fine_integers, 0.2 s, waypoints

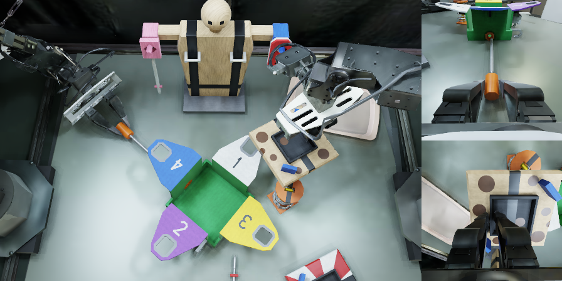R 118 -156 169, 0 -2 -100, -50 86 -2, 6. L 192 236 24, -62 -70 -35, -75 66 1, 21. Camera -176 27 808, 40 0 -92, 2 -100 0
11758,-15558,16950,8167,-30297,262,561,19182,23587,2431,8197,-17890,5520,2051

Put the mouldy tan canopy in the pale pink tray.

14166,-18644,16499,6425,-30770,-8,0,19186,23590,2419,8200,-17896,5520,0
